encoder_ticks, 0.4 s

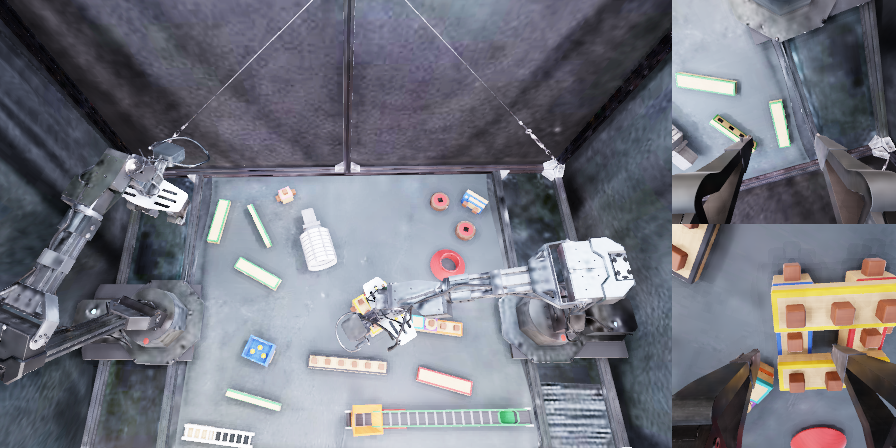R joints 0 12 17 0 60 -30, -1 -85 60, 0 -1 -100, 86 51 0, 55. L joints 69 -29 27 0 91 -2, 189 402 236, 0 0 -100, 34 94 0, 56. Camera -188 18 1056, 40 2 -92, 0 -100 -2
2049,2188,2244,2044,2729,1711,55,2834,1722,2356,2052,3085,2030,56

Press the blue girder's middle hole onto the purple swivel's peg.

2048,2213,2275,2043,2676,1711,56,2834,1722,2356,2052,3085,2030,56
